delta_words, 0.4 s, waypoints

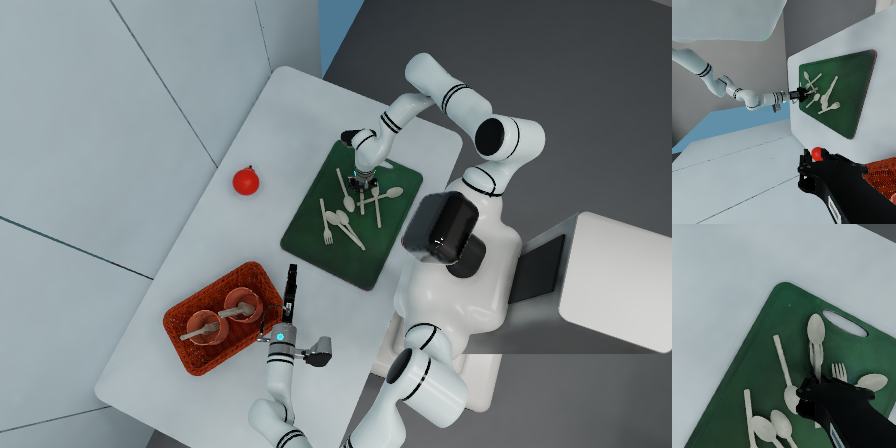R 79 1292 499, 0 100 4, 100 0 3, 9. L -108 1052 190, 5 30 95, -19 94 -29, 28. Camera 1312, 0 96 29, 100 0 0

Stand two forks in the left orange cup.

R left 55 up 134 near 68 tipnear 1 cw 17 close 9 L right 5 away 24 tipaway 4 tipright 3 open 1
